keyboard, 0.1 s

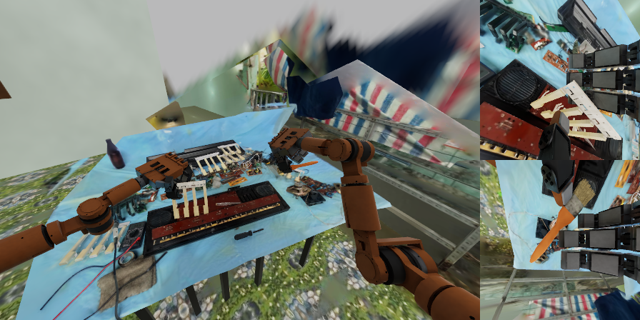R 227 406 623, 49 85 -19, -48 8 -87, 13, tips -137 -56 127, -142 -98 115, -84 -96 111, -64 -122 100. L -274 489 554, -12 99 -6, -27 2 96, 29, tips -135 65 123, -127 99 123, -101 123 122, -78 148 111. Base. Camera 609, 0 50 86, 100 1 0

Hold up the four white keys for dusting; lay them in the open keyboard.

R> x2 L> a1 w1 x1
